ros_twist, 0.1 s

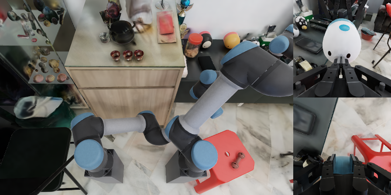R 515 -697 297, -13 11 -99, -94 -34 8, 30. L 465 -559 285, 28 -85 -44, -93 -35 8, 1. Camera -152 18 1104, 51 -2 -86, 0 -100 2

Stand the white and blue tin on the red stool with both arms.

right_twist: {linear: {x: -0.055, y: -0.012, z: -0.022}, angular: {x: 0.03, y: 0.04, z: -0.19}}
right_gripper: {position: 0.031}
left_twist: {linear: {x: -0.034, y: -0.005, z: -0.018}, angular: {x: 0.03, y: 0.00, z: -0.20}}
left_gripper: {position: 0.000}
